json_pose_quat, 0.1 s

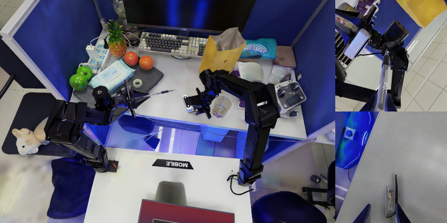R 302 -97 31, -15 30 -94, 94 35 -3, 23. L 275 135 178, 33 -94 0, 61 22 76, 8. Camera -176 14 894, 47 3 -88, 9 -100 1
{"right": {"position": [0.302, -0.097, 0.031], "rotation": [0.150, -0.565, -0.807, -0.083], "gripper": 0.023}, "left": {"position": [0.275, 0.135, 0.178], "rotation": [0.697, 0.611, 0.353, -0.130], "gripper": 0.008}}

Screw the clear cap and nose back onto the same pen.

{"right": {"position": [0.303, -0.089, 0.014], "rotation": [0.147, -0.567, -0.805, -0.091], "gripper": 0.024}, "left": {"position": [0.275, 0.135, 0.177], "rotation": [0.696, 0.611, 0.353, -0.131], "gripper": 0.000}}
